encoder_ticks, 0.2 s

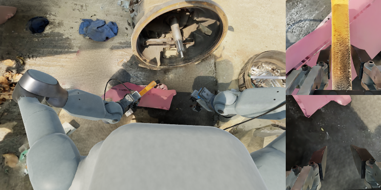R joints 22 37 -118 106 74 -14 10, 305 -236 121, 15 22 -96, 82 -57 0, 38. L joints 6 -54 102 -94 -73 -4 -35, 345 75 55, 46 -36 -81, -72 -69 -10, 29. Camera 95 33 1187, 22 1 -97, 5 -100 0
2297,2469,700,3257,2895,1883,2163,38,2115,1439,3209,976,1219,2006,1655,29

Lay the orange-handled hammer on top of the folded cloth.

2297,2469,700,3257,2895,1883,2163,38,2120,1435,3207,985,1219,2000,1658,0
